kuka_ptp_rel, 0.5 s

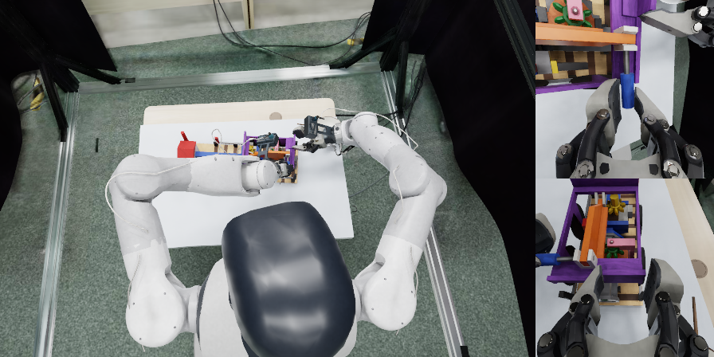R joints 8 -62 -61 -58 -21 -50 -42, 531 -110 143, 10 90 -42, 99 -11 -1, 46. L joints -10 -76 30 -101 -81 29 11, 432 -77 143, 40 -46 -79, -7 -88 47, 14. Camera 9 16 1235, 33 -2 -94, -5 -100 0

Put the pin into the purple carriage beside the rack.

R: PTP_REL {A1 0.00, A2 0.01, A3 -0.04, A4 0.01, A5 0.02, A6 0.13, A7 0.13}
R: GRIP(2.0)
L: PTP_REL {A1 0.26, A2 0.52, A3 0.28, A4 0.32, A5 0.72, A6 -1.27, A7 -0.85}
L: GRIP(0.0)
